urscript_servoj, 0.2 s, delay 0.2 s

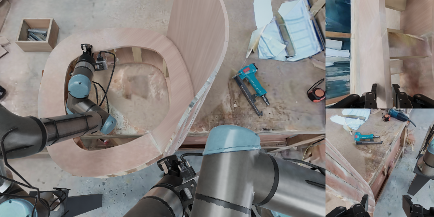R joints 162 -95 82 -60 -118 -39, 108 -94 428, 35 -39 -85, -88 -46 -15, 61. L joints 52 -58 118 -203 -53 -114, 693 285 145, 87 9 -49, -49 -4 -87, 29. Camera 80 -16 999, 34 -3 -94, -3 -100 2
servoj([2.8239, -1.6494, 1.4359, -1.0527, -2.0511, -0.6777]) # right
rq_move(78) # right
servoj([0.9141, -1.0133, 2.0667, -3.5403, -0.9234, -1.9865]) # left
rq_move(169) # left

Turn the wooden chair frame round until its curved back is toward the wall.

servoj([2.8469, -1.4144, 1.3447, -0.9523, -2.3058, -0.8007]) # right
rq_move(77) # right
servoj([0.9153, -1.0104, 2.0665, -3.5506, -0.9297, -1.9945]) # left
rq_move(126) # left
